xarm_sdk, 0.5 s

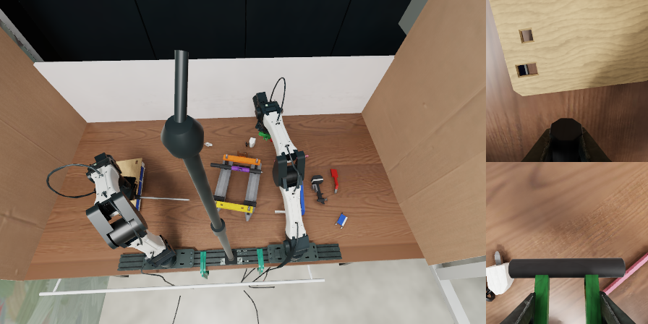R 525 -207 166, 35 -30 -89, -52 -85 8, 42. L 240 405 115, 3 2 -100, 100 -9 2, 18. Camera -149 -35 1010, 51 -3 -86, -5 -100 0
right.set_servo_cartesian([525.2, -206.9, 166.4, 174.8, -26.7, -29.0])
right.set_gripper_position(376)
left.set_servo_cartesian([240.3, 405.4, 115.5, 178.7, -1.4, 84.6])
left.set_gripper_position(158)

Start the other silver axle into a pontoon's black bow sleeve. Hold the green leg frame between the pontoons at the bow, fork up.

right.set_servo_cartesian([462.6, -162.5, 184.7, 177.4, -19.8, -26.4])
right.set_gripper_position(0)
left.set_servo_cartesian([285.0, 359.0, 80.7, 180.0, 0.0, 79.3])
left.set_gripper_position(0)
